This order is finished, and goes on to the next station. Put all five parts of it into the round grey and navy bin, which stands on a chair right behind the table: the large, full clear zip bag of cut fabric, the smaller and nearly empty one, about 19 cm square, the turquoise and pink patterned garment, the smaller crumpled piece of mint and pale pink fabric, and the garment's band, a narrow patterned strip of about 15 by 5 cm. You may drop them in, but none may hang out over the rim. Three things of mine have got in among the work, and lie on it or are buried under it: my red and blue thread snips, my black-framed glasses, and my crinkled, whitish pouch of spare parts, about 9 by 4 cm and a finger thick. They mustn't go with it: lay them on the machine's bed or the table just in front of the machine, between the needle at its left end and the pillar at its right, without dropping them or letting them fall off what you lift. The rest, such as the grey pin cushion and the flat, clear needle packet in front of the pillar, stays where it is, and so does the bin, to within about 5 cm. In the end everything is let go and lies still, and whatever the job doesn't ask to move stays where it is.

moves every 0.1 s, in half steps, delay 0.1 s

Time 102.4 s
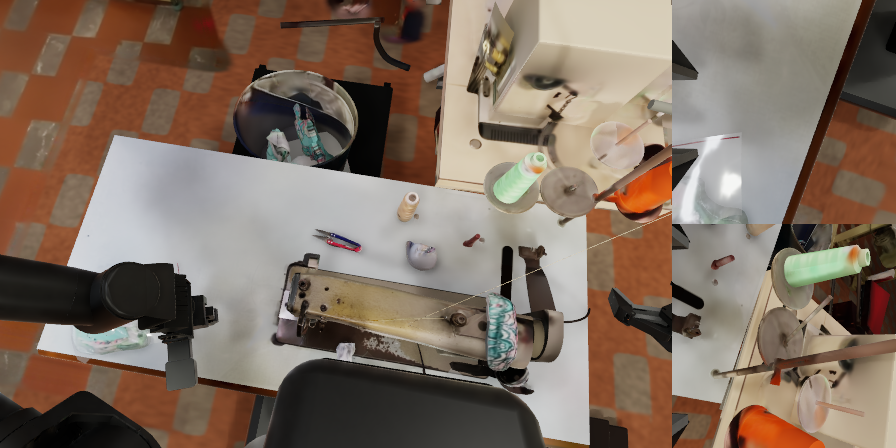C573 R626670279481559578597502522106e589656171 L424716266486599495403486478053e387590259

L444496563503484508500
L463498541503490506500
L484498515
L496500509
hold
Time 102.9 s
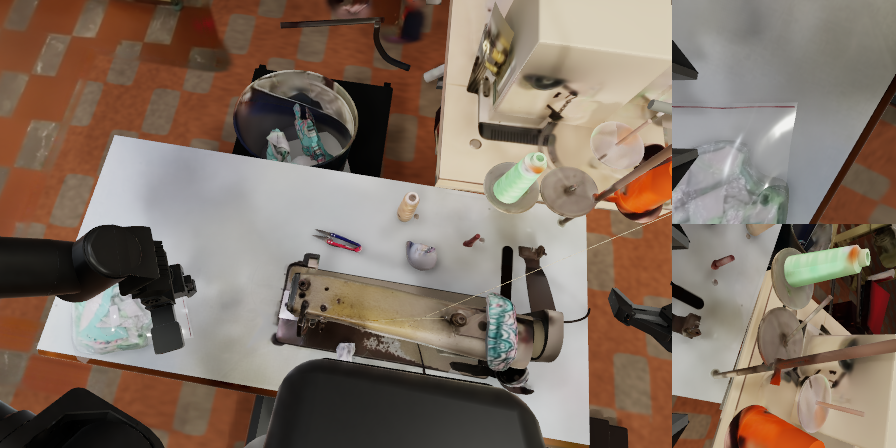C573 R626670279481559578597502522106e589656171 L416715275483598495406482470053e386587258

hold
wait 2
L495514497
L491528496
L488554492498502500500
L490574492
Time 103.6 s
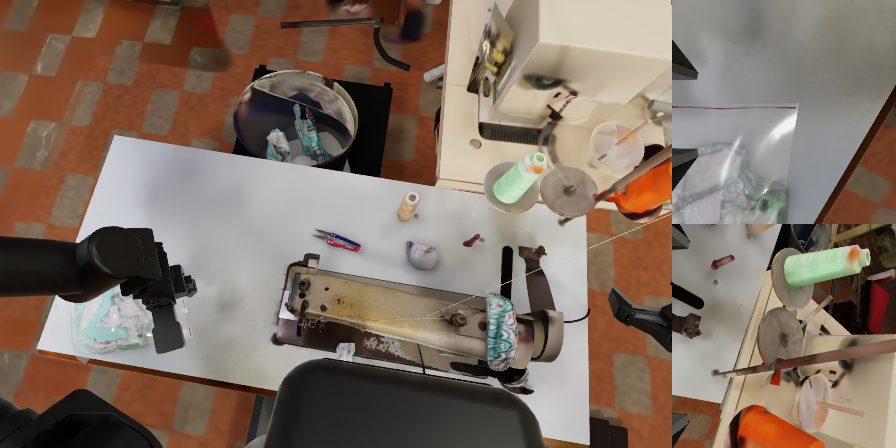C573 R626670279481559578597502522106e589656171 L415721276484599496406484470053e388590261

L492564487
L495548485
L498534490
L499528494
L499516496
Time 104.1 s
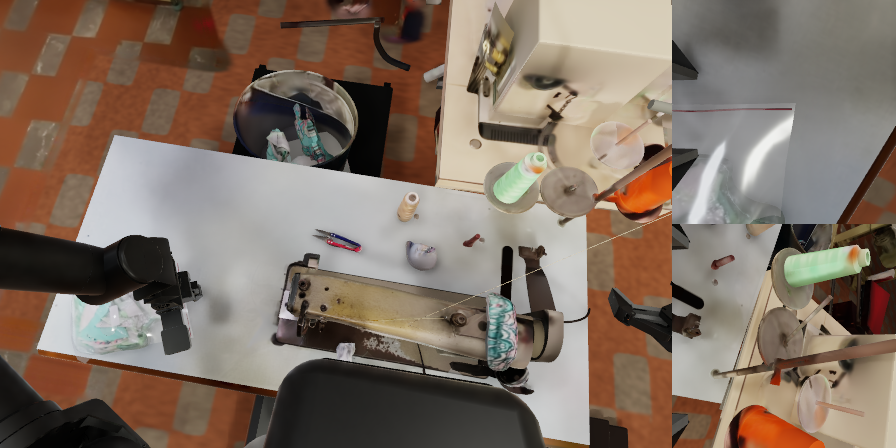C573 R626670279481559578597502522106e589656171 L414732274484598495406483471053e393597266

L500506498
hold
hold
hold
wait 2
L500500500500502500460
